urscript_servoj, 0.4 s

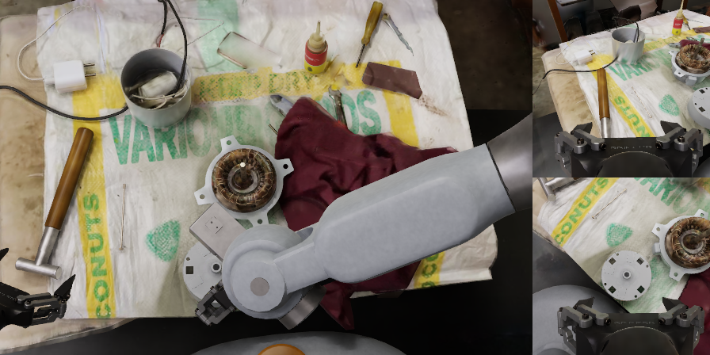R joints -143 -72 96 121 155 -21 60, 314 52 104, 16 14 -98, 65 -76 0, 102. L joints -33 24 91 -131 -65 29 9, 365 311 128, 62 -33 -71, -47 -88 0, 101. Camera 102 32 1175, 32 -4 -95, -12 -99 0
servoj([-2.4977, -1.2637, 1.6788, 2.1180, 2.7005, -0.3686, 1.0418]) # right
rq_move(0) # right
servoj([-0.5799, 0.4200, 1.5852, -2.2851, -1.1392, 0.5072, 0.1515]) # left
rq_move(3) # left

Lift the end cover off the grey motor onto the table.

servoj([-2.4931, -1.2380, 1.7277, 2.1392, 2.7323, -0.3934, 1.0857]) # right
servoj([-0.5068, 0.4023, 1.5317, -2.2845, -1.1633, 0.4774, 0.1361]) # left
rq_move(0) # left
